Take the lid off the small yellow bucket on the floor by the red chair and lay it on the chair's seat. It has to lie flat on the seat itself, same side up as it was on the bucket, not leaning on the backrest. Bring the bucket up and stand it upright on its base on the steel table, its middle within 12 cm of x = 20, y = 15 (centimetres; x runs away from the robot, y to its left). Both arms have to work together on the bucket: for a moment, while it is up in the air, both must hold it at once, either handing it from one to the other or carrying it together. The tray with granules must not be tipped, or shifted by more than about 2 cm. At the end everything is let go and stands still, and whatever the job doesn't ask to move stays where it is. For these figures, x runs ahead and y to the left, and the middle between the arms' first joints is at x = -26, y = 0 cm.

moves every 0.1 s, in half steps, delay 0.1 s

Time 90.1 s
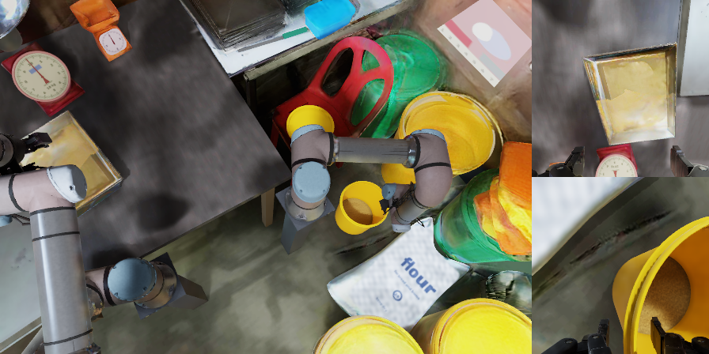C568 R657942385482598503403482518045 L342704354477588541413500450087

R497520501
R497518501
R499516502
R499516502
R499516502
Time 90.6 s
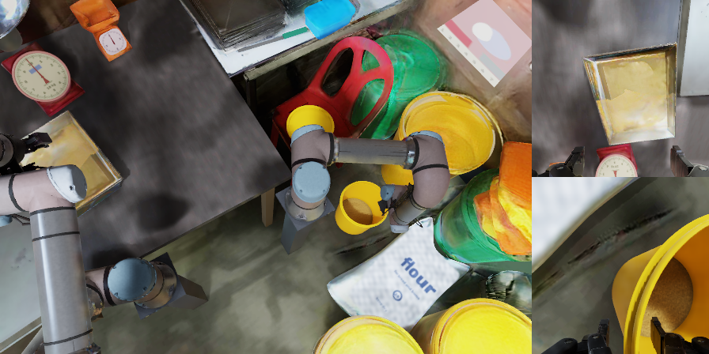C568 R656945385482598503403482518045 L342704354477588541413500450087

R499514502
R499514502
R499512502
R499510502
R499510502
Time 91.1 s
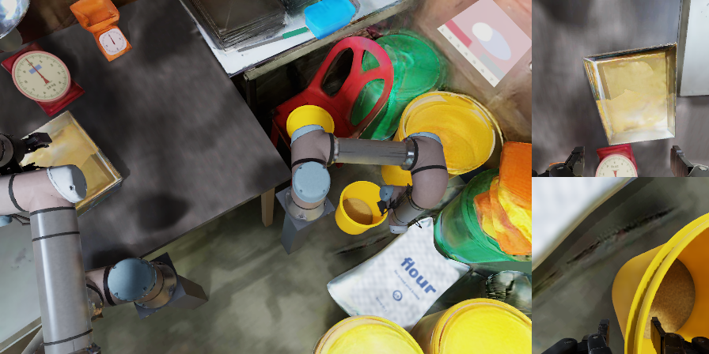C568 R656947385482598503403482518045 L342704354477588541413500450087

R499508502
R499508502
R500508500
R500508500
R500508500
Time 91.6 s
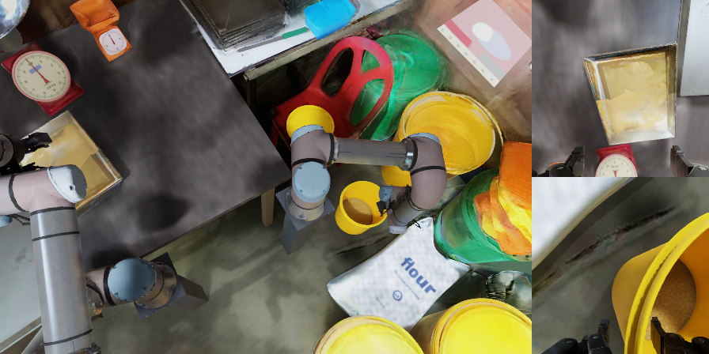C568 R656948385482598503403482518045 L342704354477588541413500450087

R500508500
R500508500
R499508502
R499508502
R499506502
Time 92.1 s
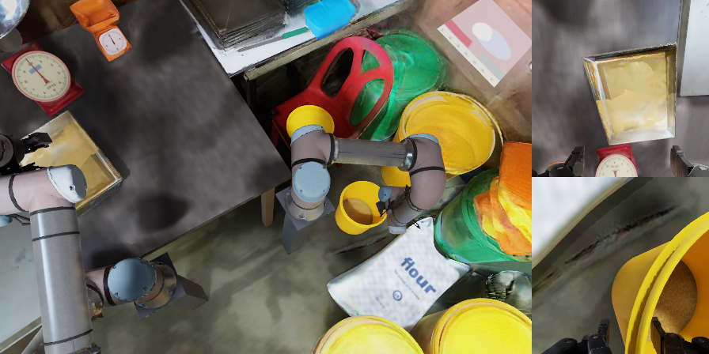C568 R656950385482598503403482518045 L342704354477588541413500450087

R502504501
hold
hold
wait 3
R499500502500500500460
R499500502500500500460
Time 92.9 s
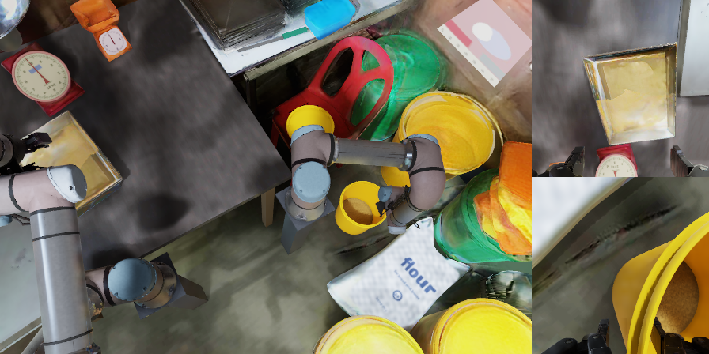C568 R656950385483598503403482518045 L342704354477588541413500450087

R499500502500500500460
R500500500
R500500500500500500466
R498500499500500500481
R498500499500500500488
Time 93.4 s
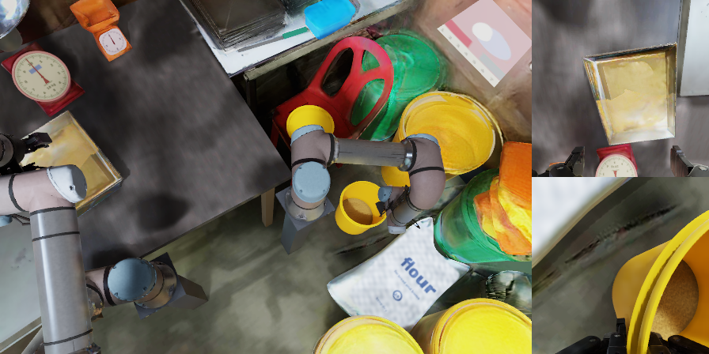C568 R656950385483598503403482518012 L342704354477588541413500450087

R498500499500500500488
R498496499500500500488
R498490499
R498478499
R501468498
R506452499
R508440498
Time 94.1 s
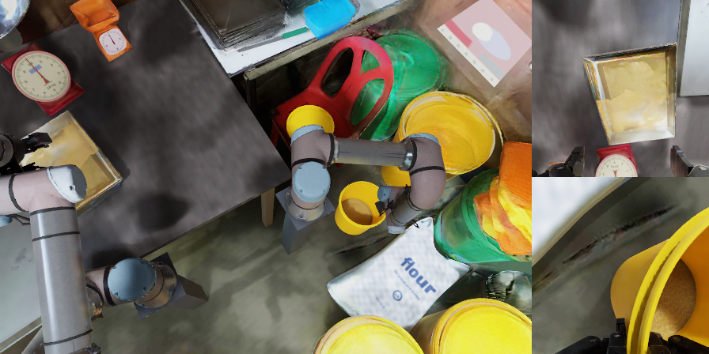C568 R655949385482598502403482518012 L342704354477588541413500450087

R507416500
R507394500
R507370500
R507352500
R506334499
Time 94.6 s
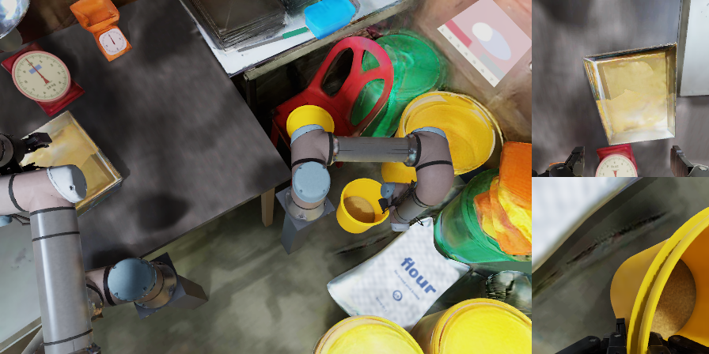C568 R655936385482598502403482518012 L342704354477588541413500450087

R506320499
R503358499
R503352499
R503346499
R503330499
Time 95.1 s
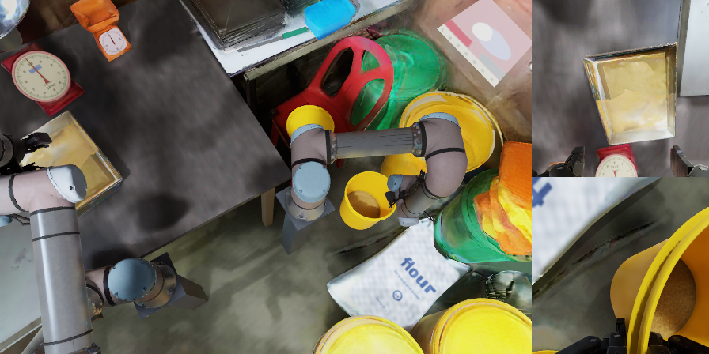C568 R655913385482598502403482518012 L342704354477588541413500450087

R503314499
R503354499
R503350499
R503344499
R503328499
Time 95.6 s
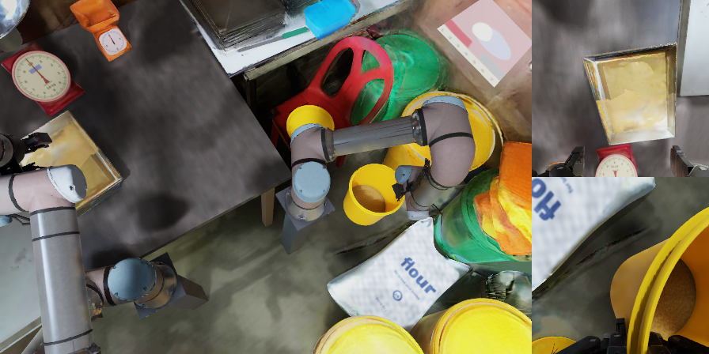C568 R655890385482598502403482518012 L342704354477588541413500450087

R503314499
R501354498
R500350500
R500346500
R495330504
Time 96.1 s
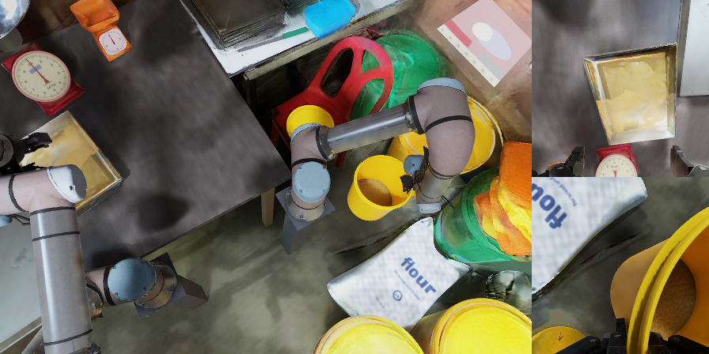C568 R656866385482598502403482518012 L342704354477588541413500450087

R492314509
R492354509
R484352516
R478348522501498498490
R466336533501496498490
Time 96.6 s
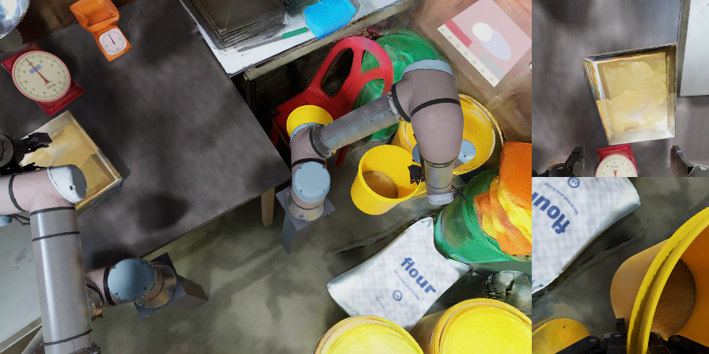C568 R655842386482598502403482518012 L342704354477588541413500450087

R458324542501494498490
R463362533
R455364542500494500490
R449364548500492500490
R436356561500490500490
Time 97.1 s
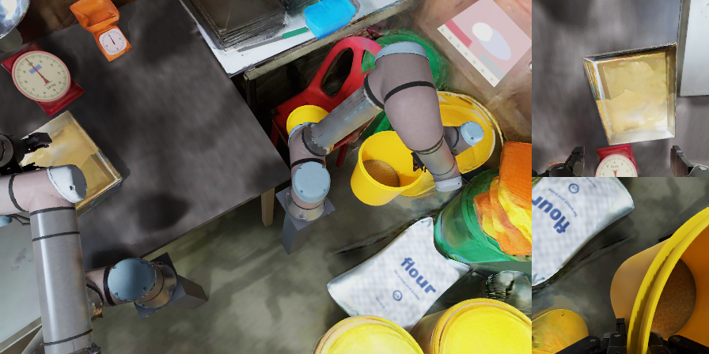C568 R649820391483598502403483516012 L342704354477588541413500450087

R426348571500490500490
R440382558500492500490
R432384566500490500490
R426384571500490500490
R415376581500488500490
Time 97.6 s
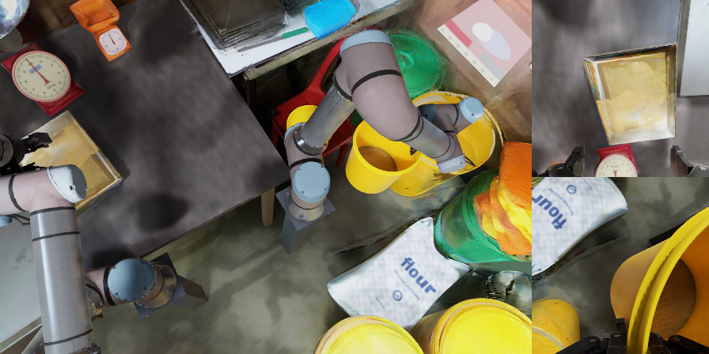C568 R640801401482598501402482511012 L342704354477588541413500450087

R407366589501488498490
R429394571501490498490
R425392573501490498490
R424388574501488498490
R416378583500488500490
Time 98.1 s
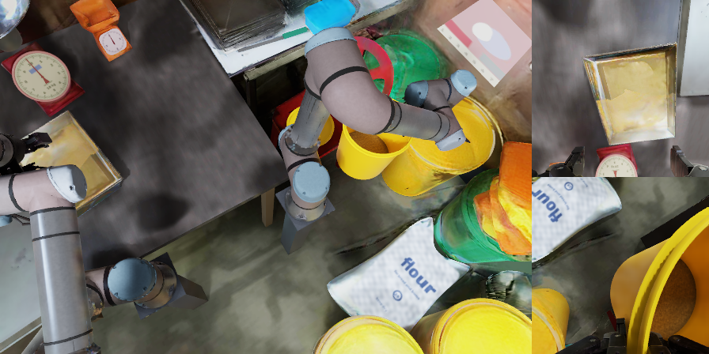C568 R628784412482598500402482505012 L342704354477588541413500450087

R409368591500486500490
R429394571500490500490
R425392573501490498490
R421388575501490498490
R413376584501488498490
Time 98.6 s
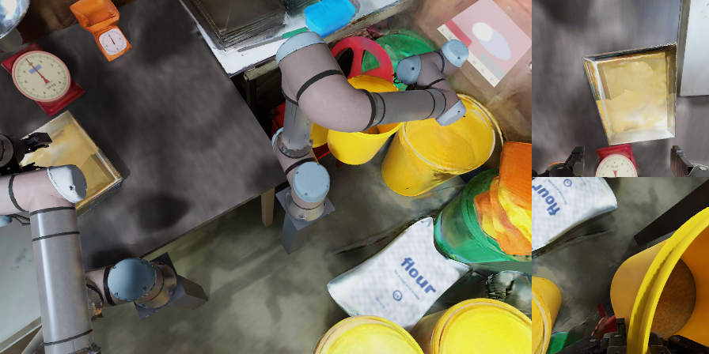C568 R616767424482598499402482499012 L342704354477588541413500450087

R406366591501488498490
R426394571500490500490
R425392573500490500490
R421388575500488500490
R413376584501488498490
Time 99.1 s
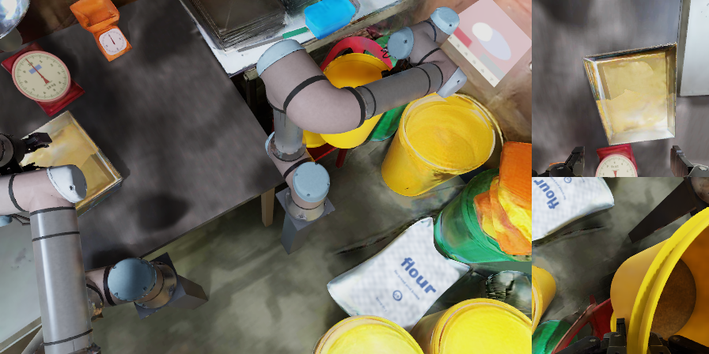C568 R604751436482598498402482494012 L342704354477588541413500450087

R406366591501486498490
R425394570501490498490
R431402564501490498490
R437410559500492500490
R444422552500492500490
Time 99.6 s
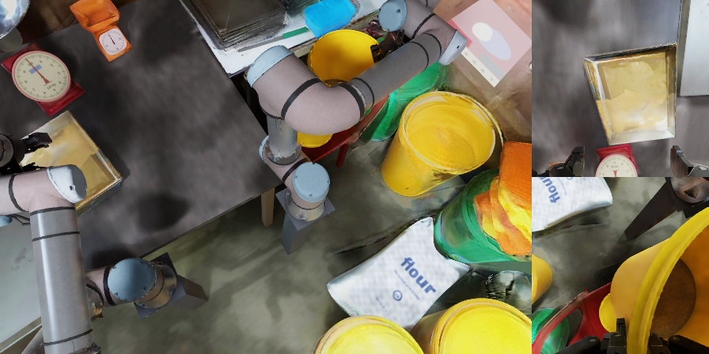C568 R592734447483598497402483488012 L342704354477588541413500450087

R452430547500494500490
R466450533
R477466521
R488480511
R494488506
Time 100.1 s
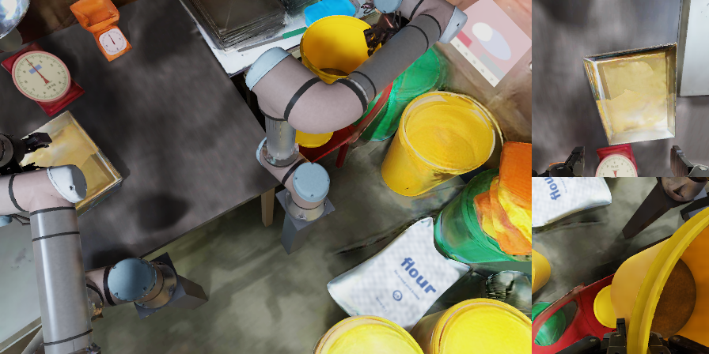C568 R585726454483598496403483485012 L342704354477588541413500450087

R496492502
R498494503
R499494502
R499496502
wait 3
R493498503
R476498515
R448498531501498498490
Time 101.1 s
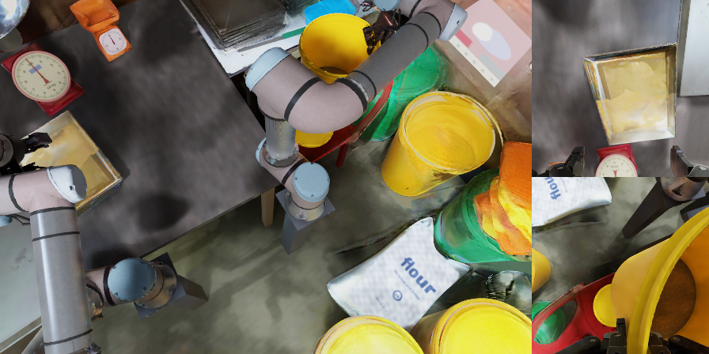C568 R585725454483598496403483485012 L342704354477588541413500450087

R412498549501496498490
R374498567502494497490
R331500580501492496490
R291500587501490496490
R250502584501488496490
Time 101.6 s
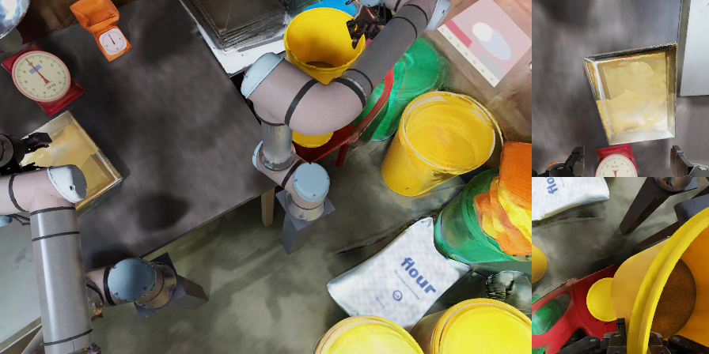C568 R570724462484599496403484482012 L342704354477588541413500450087

R298502562501490498490
R271500552501490498490
R244500539501490498490
R290500526501492498490
R253500511501490498490
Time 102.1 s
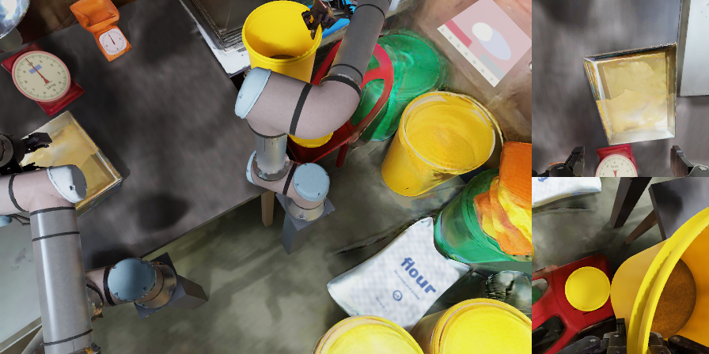C568 R536725472486599495404485477012 L342704354477588541413500450087

R224498489503490499490
R275498485503490499490
R240498462503490499490
R220498434503488499490
R273498440502490501490
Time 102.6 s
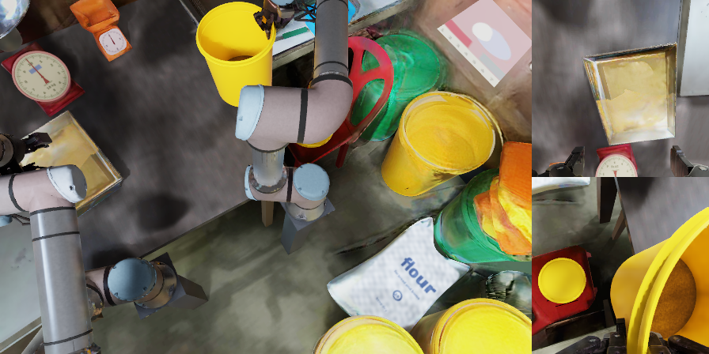C568 R498725471487599495405486472012 L342704354477588541413500450087

R250498413502490501490
R242498386501490503490
R293498403501492503490
R279498377501490503490
R283496356501490503490
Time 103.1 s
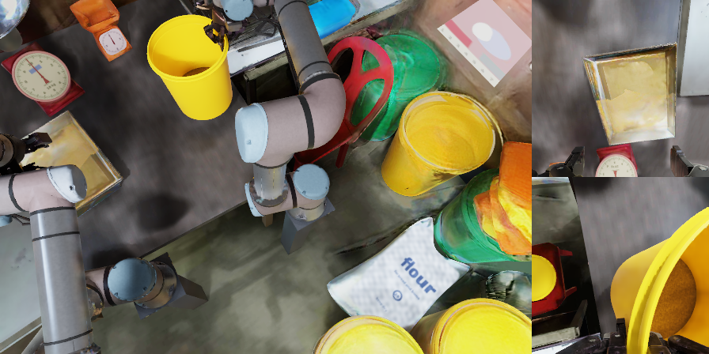C568 R461725458487599495407486467012 L342704354477588541413500450087

R329496382501492503490
R327496363499492504490
R338496354499492504490
R342496344499492504490
R355496346499492504490
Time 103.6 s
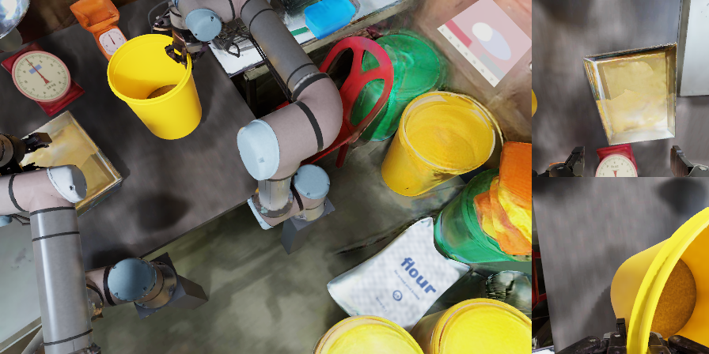C568 R433725438486599493408484463012 L342704354477588541413500450087

R382498364499492502490
R413498396
R444498432
R468496462
R483496482
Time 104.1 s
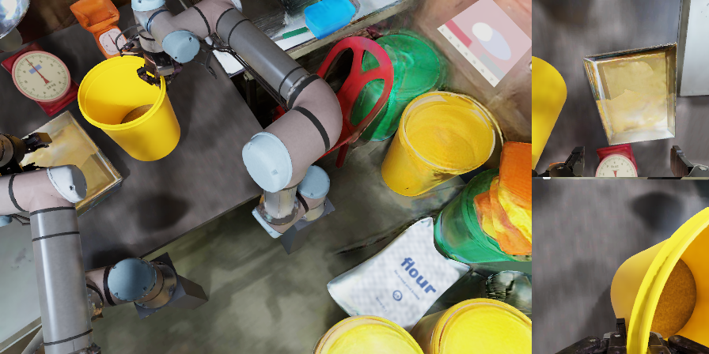C568 R417725419486599492410483460012 L342704354477588541413500450087

R493496493
R496496499
hold
R501498506
R501500506
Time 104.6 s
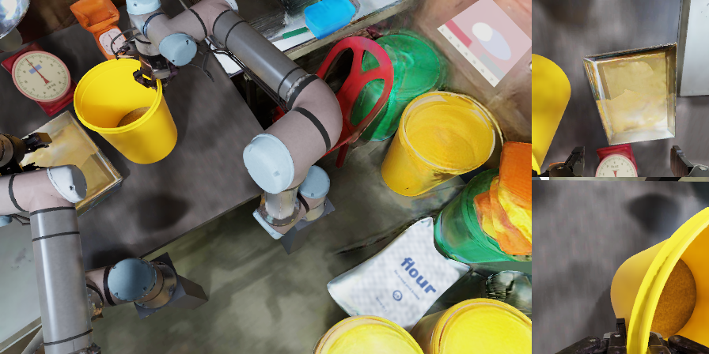C568 R415724417485599492410483460012 L342704354477588541413500450087

R502500504
R502500504
R504500505
R504500505
R504500505 L505498511497502498500
R504500505 L519490537489506491500
R504500505 L537482575478512478500
R504500505 L558476618466516465500
R502500504 L576474654456520454500
L586480677452520446500
L588490681450518445500
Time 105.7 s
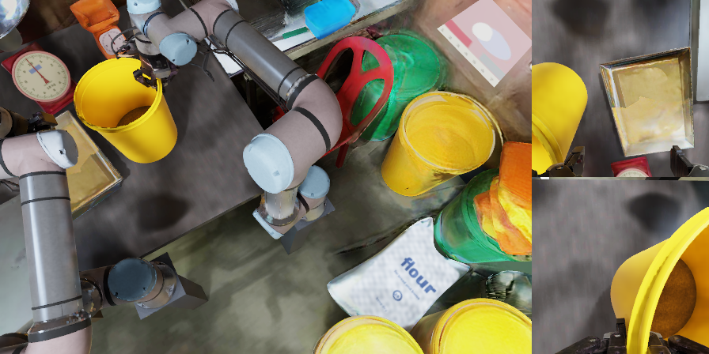C568 R415724418485599492410483460012 L348702367490595531411505455087

L581500667455514448500
L566504632464510460500
L544506589476506472500
L527504554485504483500
L514502529491502492500
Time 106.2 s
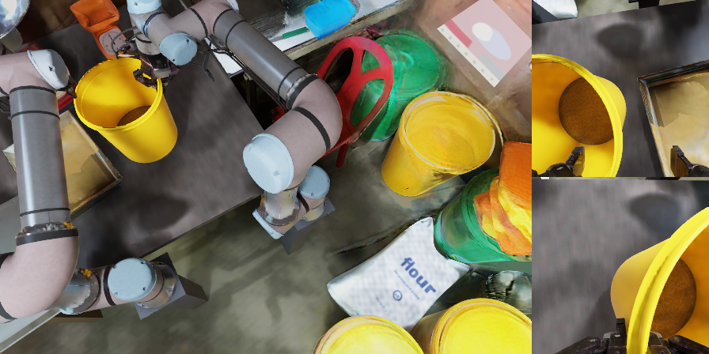C568 R415724418485599492410483460012 L359701389515598510411518459087

L507502514
L503502507
hold
hold
hold
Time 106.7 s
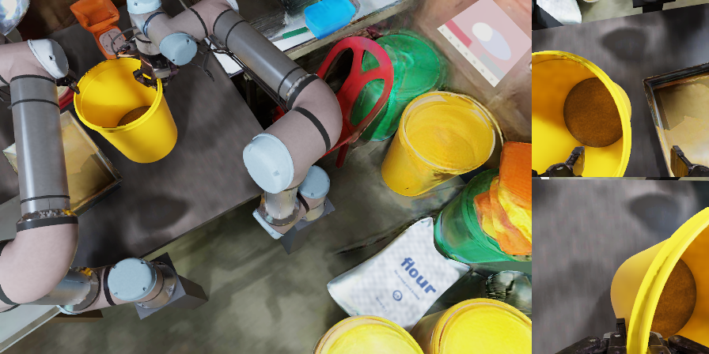C568 R415724418485599492410483460012 L360701392518598507411519459087

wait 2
L507526504
L517590511503498499500
L528652512
L532666507
L525634502
L517588499
L509548497
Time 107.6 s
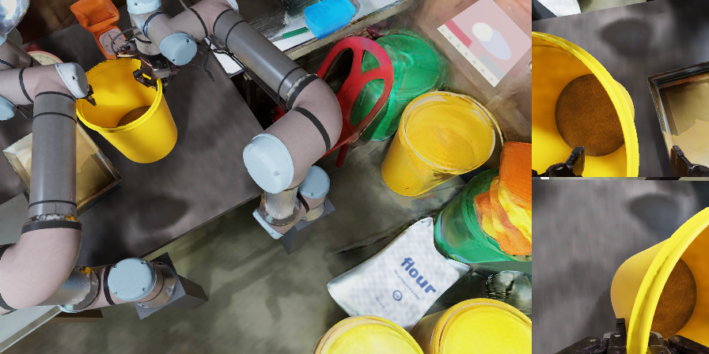C568 R415724418485599492410483460012 L363720393518598508411519459087

L506524499
L503510499
L501504498
hold
L501500498501498498460
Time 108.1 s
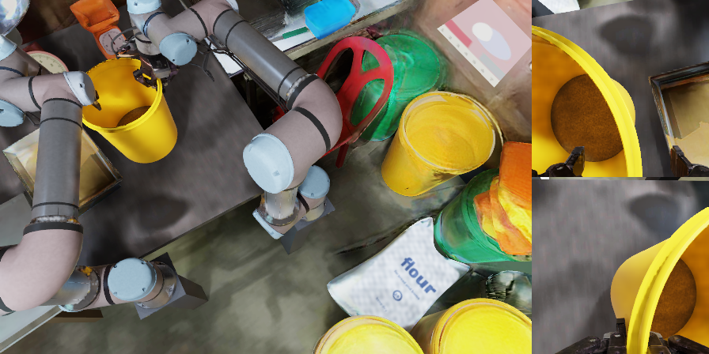C568 R415724418485599492410483460012 L364724393518598508411519458087

L501500498501498498460
L500500500501498498460
hold
L498500499500500500460
L498500499500500500460
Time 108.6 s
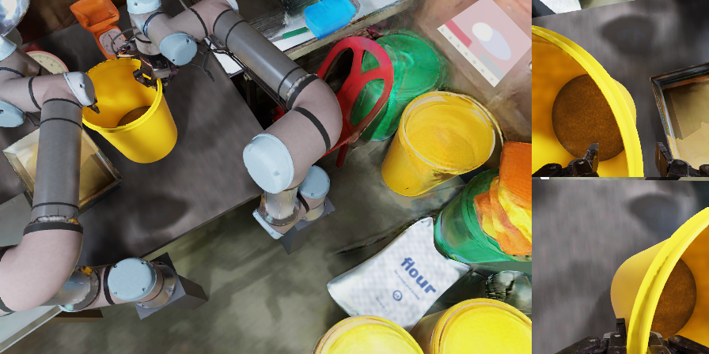C568 R415724418485599492410483460012 L364724393519598508411520458054

L498500499500500500460
L498500499500500500460
L498500499500500500461
L498500499500500500474
L503498499501500498488
